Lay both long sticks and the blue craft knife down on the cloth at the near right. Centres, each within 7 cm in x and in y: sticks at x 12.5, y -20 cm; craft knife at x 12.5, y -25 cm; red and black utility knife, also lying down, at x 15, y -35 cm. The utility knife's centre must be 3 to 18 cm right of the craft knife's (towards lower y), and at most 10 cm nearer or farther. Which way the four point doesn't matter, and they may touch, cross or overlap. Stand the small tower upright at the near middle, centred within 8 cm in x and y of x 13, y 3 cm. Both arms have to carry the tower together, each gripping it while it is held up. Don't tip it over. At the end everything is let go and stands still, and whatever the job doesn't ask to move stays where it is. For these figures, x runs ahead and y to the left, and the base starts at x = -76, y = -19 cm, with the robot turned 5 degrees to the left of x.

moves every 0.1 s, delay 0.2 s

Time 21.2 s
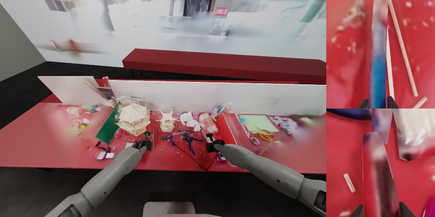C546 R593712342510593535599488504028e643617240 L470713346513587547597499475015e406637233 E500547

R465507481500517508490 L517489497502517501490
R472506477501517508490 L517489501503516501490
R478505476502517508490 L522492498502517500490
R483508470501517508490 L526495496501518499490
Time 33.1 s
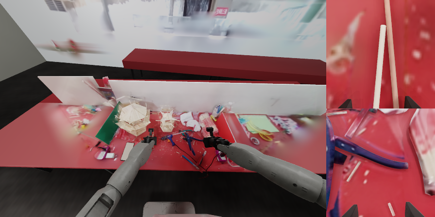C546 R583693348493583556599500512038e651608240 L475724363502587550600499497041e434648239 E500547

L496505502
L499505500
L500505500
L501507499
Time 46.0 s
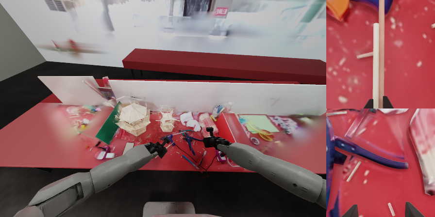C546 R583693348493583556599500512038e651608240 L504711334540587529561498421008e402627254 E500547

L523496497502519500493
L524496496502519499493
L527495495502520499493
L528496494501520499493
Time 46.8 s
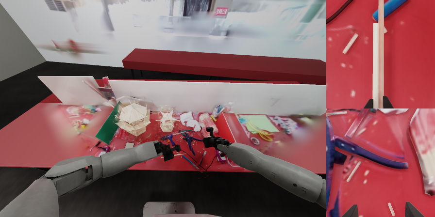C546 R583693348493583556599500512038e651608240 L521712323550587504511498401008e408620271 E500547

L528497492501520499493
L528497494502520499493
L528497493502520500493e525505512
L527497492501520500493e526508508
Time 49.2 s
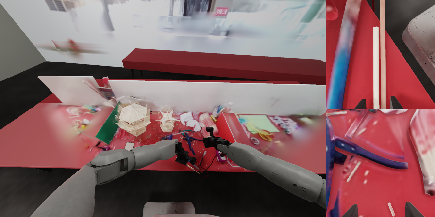C546 R583693348493583556599500512038e651608240 L545723313541587472444501417019e437628279 E500547

hold
hold
hold
hold
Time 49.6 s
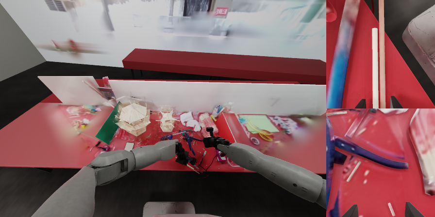C546 R583693348493583556599500512038e651608240 L545723312542586472443500418019e436629278 E500547

hold
R496502503502498501500 L500493500501495498500
R491503507504496502500 L501485500502489495500
R488504510505495503500 L501479499503485493500
R486503512506495503500 L492481499502483493500
R483503513507495503500 L488484500502483493500
R483503513507494504500 L488486501502483493500
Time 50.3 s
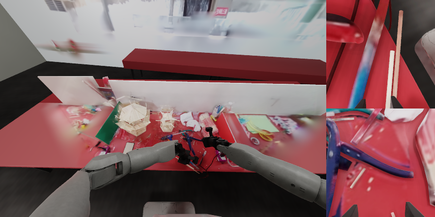C546 R580694351487579560598502518038e650609241 L548714313554583484459509409019e430630273 E500547

R483504512506494504500 L489488502502483493500
R485504512506495503500 L487490504502483493500
R484503513507495503500 L484494506502483493500
R483503512507494504500 L483496508502483492500
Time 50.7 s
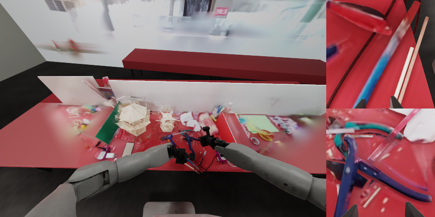C546 R575695356479572566596504526038e648611242 L545707317565576502483517403019e420632264 E500547

R483504512507494504500 L479500510502483493500
R485504512507494503500 L478502511502483493500
R484504512507494503500 L479502512503484492505
R483503513506495504500 L480502512503484492505
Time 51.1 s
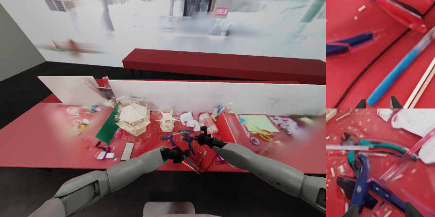C546 R569697360470564571593505535038e645614244 L538705323570568522510521403019e414635253 E500547

R483503513506495504500e487514504 L479502513502483492500e496510469
R483503513507494503500e486514504 L479502513502483492500e499511470
R482505510507494504500 L481503511502483492500
R483506510506495504500 L482504509502484492500
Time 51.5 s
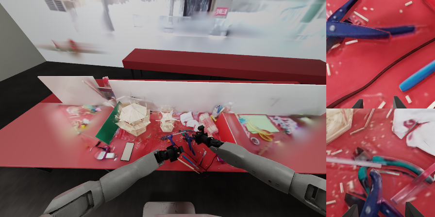C546 R564696366461555574590505544038e641617247 L529703333569558543536524410024e412638243 E500547

R484506510506495503500 L481503511502484492500
R482505510506494503500 L479502515502483492500
R482503512507494504500 L479502516502483492506
R483502514507495504500 L482502514502483492506
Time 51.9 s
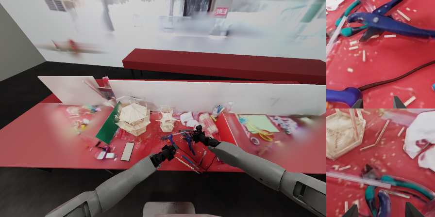C546 R558699369453547574586505551038e636621249 L520703338563548561558522422024e412640235 E500547

R483503513507495503500 L484502513502484492500
R482502513507494503500 L484502513503484492500
R482503512507494504500 L481502515503483492500
R483503513507494504500 L481502515502483492500
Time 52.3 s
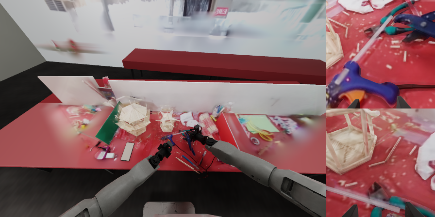C546 R553700374445537575581504558038e630624253 L513702346552538576577518439029e416643229 E500547

R483504512506494503500 L482502515502483492500
R483504512506494503500 L483501515503483491500e524511487
R482504514506495503500 L484502516503483491505e527512490
R481506515505496503500 L486504515502483491505
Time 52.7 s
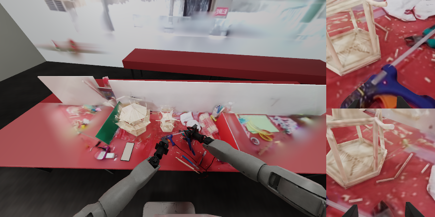C546 R548701379437528572576502565038e622627257 L504701354536529589591510460029e423647225 E500547

R477507517503498502500 L490506518502485493505
R477507517 L493506519502488494500
R481504512 L495504516501492496500
R486502508e484507504 L498503516501496498500
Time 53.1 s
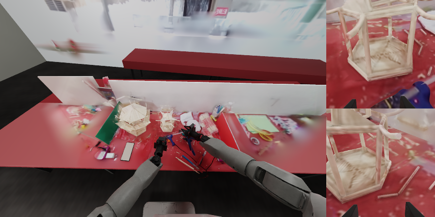C546 R542704385434524572574500567038e614630262 L499703360519524595598501480035e432650224 E500547

R491503505e488506502 L499502517
R495505504 L498502517
R495504502 L498502514
R495504502 L498502511
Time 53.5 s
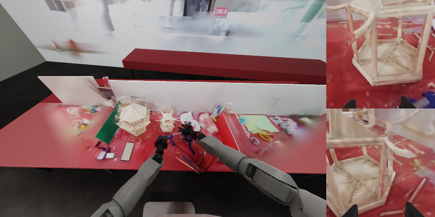C546 R539704389434523572573499568038e608631265 L498705365516523596599500484035e437651227 E500547

R493503501 L501502509
R493503501 L501501509
R493501502 L500501510
R494501503 L499500509
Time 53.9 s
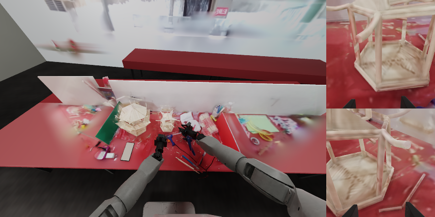C546 R538706389434523571573500568038e606632266 L498706368516523596599500484035e439651230 E500547

R495500502 L499500506
R496500500 L499499503
R497500500 L499500502
R497500499
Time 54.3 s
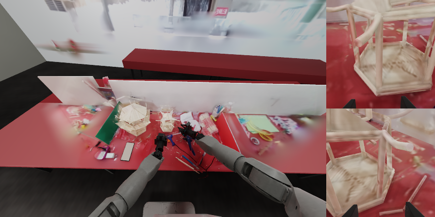C546 R537706389434523571573500568038e605632266 L498706370516522596599500484035e440650231 E500547

R497500500
R498500500 L499499502
hold
hold
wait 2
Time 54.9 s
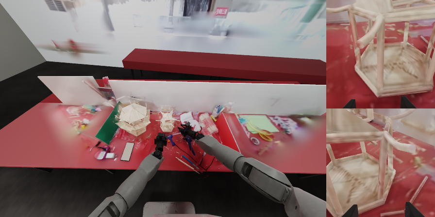C546 R537706389434523571573500568038e603632267 L498706370515522596599500484035e441650233 E500547

R493503508 L502503511
R486506516 L505505521
R478505522 L507504529
R474503523 L508501531
R476503522 L507503529
R479504521 L505505526
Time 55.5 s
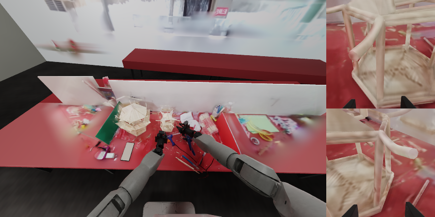C546 R531708396434523571573500568038e593632272 L500708379516522596599500484035e445650240 E500547

R483505518 L503506523
R484505517 L504505521
R488502510500501500461 L502502513500500500464
R492499506500501500461 L501500505500500500464
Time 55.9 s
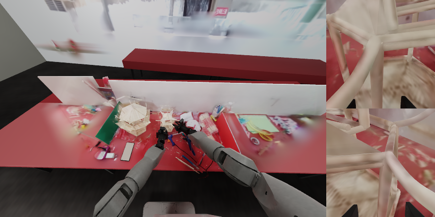C546 R525711402433524570572499569038e578630279 L501710389516522596599500484035e451648248 E500547

R498499501500500501476 L501501500500501500479
R501503498500499499492 L502502499500501500492
R503504499500500499492 L500502499499501500492
R503503499500500499493 L501502499499501500492
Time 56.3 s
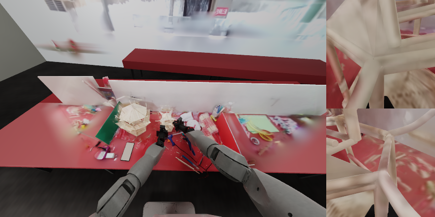C546 R523709405434522572574501568008e571629282 L501710391515522596599499485008e453647250 E500547

R502498499 L502496499
R503494499 L503491498
R506486499 L505484497
R508483497 L505482495
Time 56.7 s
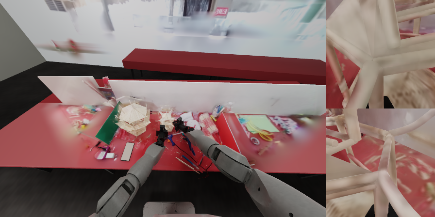C546 R522707405433522571573500568008e576629281 L501708391515523596599499485008e451647250 E500547

R510479494 L505478493
R510477492 L505476491
R508479493 L504478492e494505486
R507484494 L502483493e497504487
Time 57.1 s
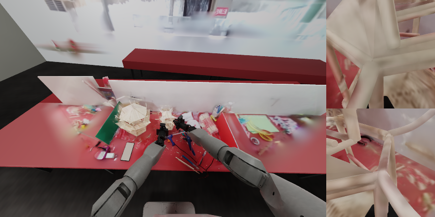C546 R523698403434522572573500568008e589629277 L502699389515523596599499484008e448648246 E500547

R505492497e511503492 L503493494
R504499498e502504494 L501499497
R502505497 L500502499
R501503500
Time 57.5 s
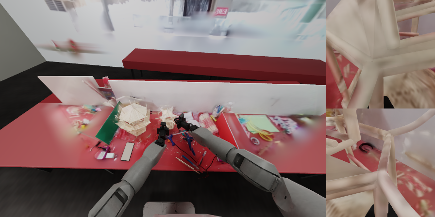C546 R525693401433522571573499569008e597629274 L503694387516522596599499484008e446649243 E500547

R501502500
R501502500
R501503500
R500502500
R501502500
R501502500
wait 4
R499500494 L499500493
R499500487 L498499486
R498498476 L498497475
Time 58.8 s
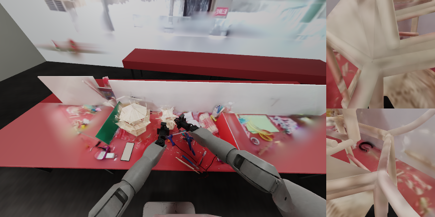C546 R524694401434522572573500568008e599630272 L503695387516523596599499484008e446649241 E500547

R498498468 L499496468
R498498463 L499497463
R496499461 L498499461
R496501460 L497501460
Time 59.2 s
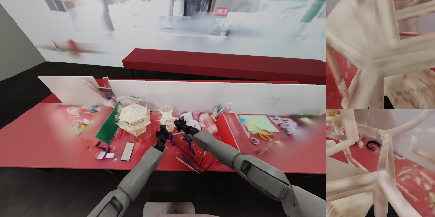C546 R523692391434522572574500567008e606631266 L501693376515523596599499484008e441650233 E500547

R496502460 L496502460
R497502471e511506479 L498502471e493502474
R497502472e509507478 L498502472e494501474
R495504465 L497502467
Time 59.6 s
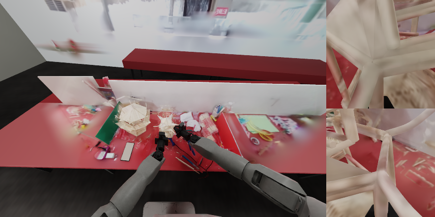C546 R521693376434522572574500568008e613633257 L500694362516524596599499484008e435651221 E500547

R496502472 L498501473
R496502471 L498499473
R496502467 L496502467
R497500473 L497499473
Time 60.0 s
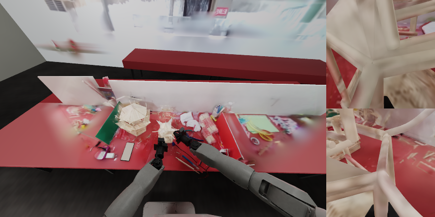C546 R519693366434523572574500567008e617634250 L498695351516524596599499484008e432650212 E500547

R496503470 L497502470
R496502466 L496502466
R497501472 L498499473
R497504472e505504480 L497503472e495496476
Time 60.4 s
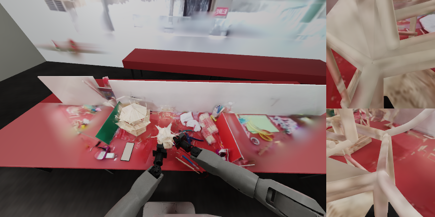C546 R518693355434522572574500567008e620635244 L497694340516524596599499484008e428649203 E500547

R496506468e504505478 L496506467e495495473
R496507471 L497503474
R497511475 L498509475
R497512477 L498512477
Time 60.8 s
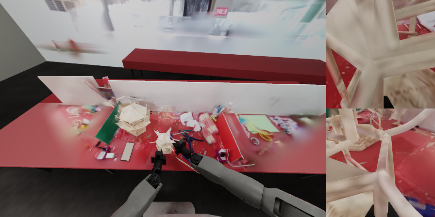C546 R516695343434523572574500568008e622636237 L495696328516524596599499484008e425647195 E500547

R496509482 L499508484
R498511487 L499510487
R498511489 L499510490
R499512490 L499510491
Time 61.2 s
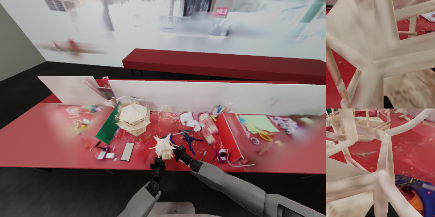C546 R515699337434523572574500568008e622636233 L494700322516524596599499484008e424645191 E500547

R499511491 L499509492
R498508493 L499507493
R499507495 L499505495
R499507496 L500505496
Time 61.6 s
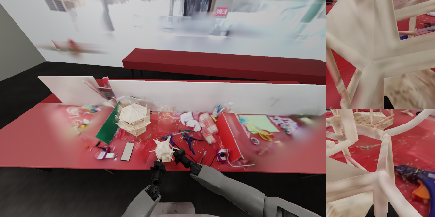C546 R515703333434522572574500567008e622637231 L494704319516524596599499484008e424645189 E500547

R499507495 L500506495
R499507495 L500506495
R499505496 L500504496
R500503498 L500502498
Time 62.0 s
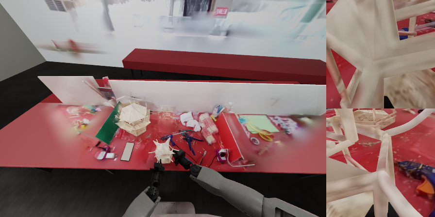C546 R514705332434522572574500568008e621638231 L493706317516524596599499484008e424645189 E500547

hold
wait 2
R499503500 L500503500
R499506500 L500505501
R500508501 L500507501
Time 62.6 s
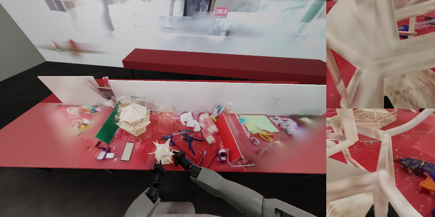C546 R514706331434522572573500568008e620638230 L493707316516523596599499484008e424645188 E500547

R501507501 L500507501
R501507501 L500508500
R500507501 L500507501
R500508501 L500507502
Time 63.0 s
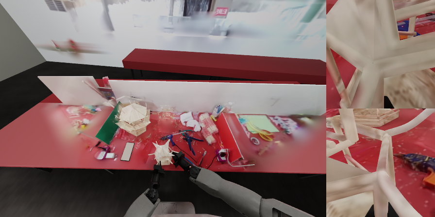C546 R514709330433522571573500568008e619639231 L493710315516524596599499484008e425645188 E500547

R502510501 L500508502
R503511501 L500510501
R500500500500500500493 L500500500500500500492
R500500500 L500500500
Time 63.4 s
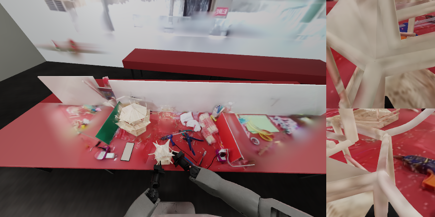C546 R513709331433520572573500568008e618639231 L493710316516521596599499483008e425645189 E500547

L500502500
L501502500
R499501500500500500523 L500502500499500500522
R499501499500500500523 L500503500499500500522
R499500500500500500518 L500502500500500500518
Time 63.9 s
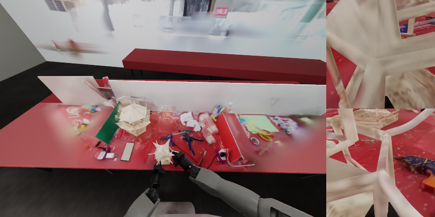C546 R514709331433520572573500568011e618640231 L493709316516521596599500483011e426645189 E500547

L500503500
L499503500
hold
hold
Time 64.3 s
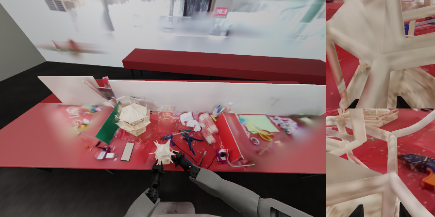C546 R514709331433520572573500568029e619639230 L493709316516521596599499484029e425645188 E500547

R507498492500500501506 L499499489500500500507
R515496485500500500506 L497496478500500500507
R522495477 L495494469
R525497476 L495496465
R521497478 L494498470
R514498485 L497498481
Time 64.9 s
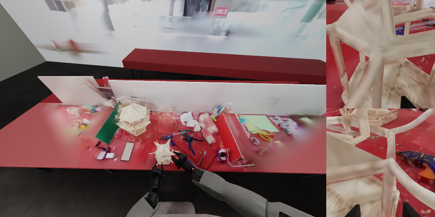C546 R521708319432521570572500569034e627637223 L494708302514521597599499486035e427643177 E500547

R510497488 L498497487
R509497490 L499497488
R508497490 L498496489
R508499491 L498498490
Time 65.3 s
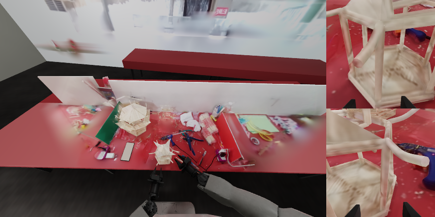C546 R526706315432521570572500569034e633634220 L493707296514521597599499486035e424641172 E500547

R507499493 L498499490
R506498494 L499498492
R505499494 L499498493
R506499493 L499499493
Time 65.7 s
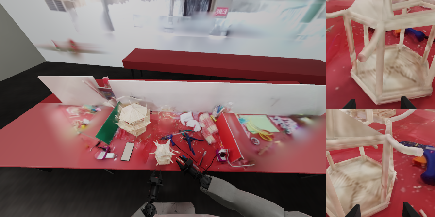C546 R528706312432521570572500569034e635632218 L492706293514521597599499486035e423639170 E500547

R505499494 L499499494
R503500496 L500499496
R501500499e499502495 L500499498e503499496
hold
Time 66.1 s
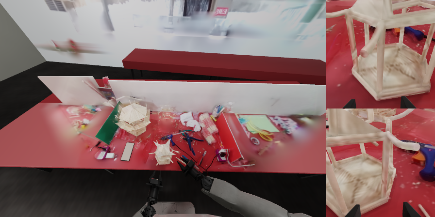C546 R530706310432521570572500569034e637631217 L492706291514521597599499486035e422639169 E500547

R499502497 L501500498
R498501498
hold
hold
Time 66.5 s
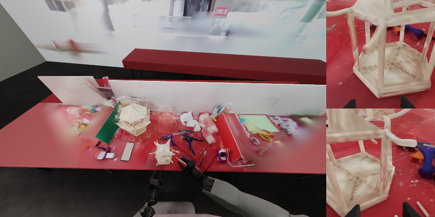C546 R531706310432521570572500569034e637631216 L491706291514521597599499485035e422638168 E500547

hold
hold
hold
hold
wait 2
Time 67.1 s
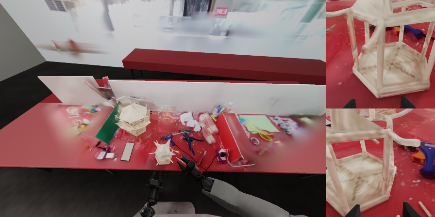C546 R530706309432521570572500569034e637631216 L491706291515521597599499485035e422638168 E500547

hold
hold
hold
hold
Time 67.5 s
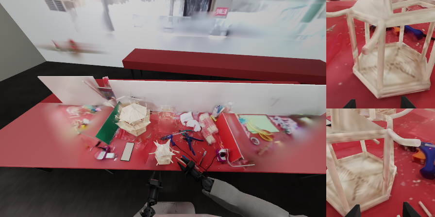C546 R530706309432521570572500570034e637631216 L491706291515521597599499485035e422638168 E500547

hold
hold
hold
hold
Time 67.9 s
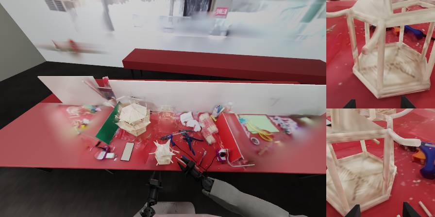C546 R530706309432521570572500570034e637631216 L491706291515521597599499485035e422638168 E500547

hold
hold
hold
hold
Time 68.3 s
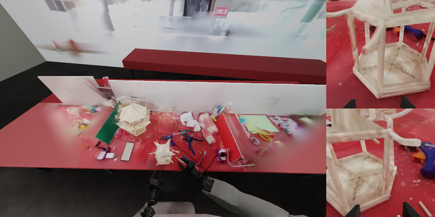C546 R530706309432521570572500570034e637631216 L491706291515521597599499485035e422638168 E500547

done
